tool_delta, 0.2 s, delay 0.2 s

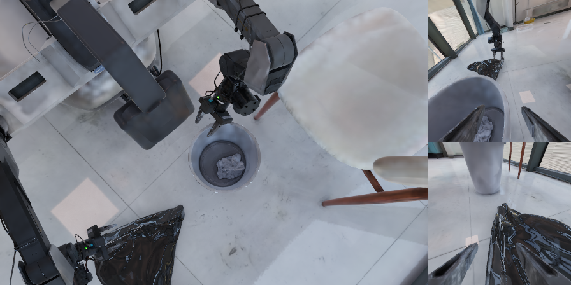R -330 1139 -133, 64 71 30, 43 0 -91, 58. L -31 979 208, -49 65 -58, -63 21 75, 54. Camera 1253, 0 99 16, 100 0 0

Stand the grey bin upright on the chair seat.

R500501496499500500501 L500500500500500500501
